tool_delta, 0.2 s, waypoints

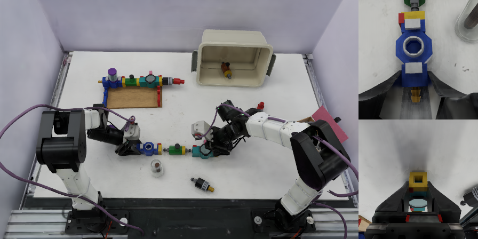R 141 921 435, -50 87 0, -2 -1 -100, 30. L -141 931 446, 87 50 -2, -2 -1 -100, 30. Camera 954, 1 85 52, 100 -1 0

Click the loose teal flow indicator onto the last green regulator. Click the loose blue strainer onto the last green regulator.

R500497500502500499470 L502500500500500500470
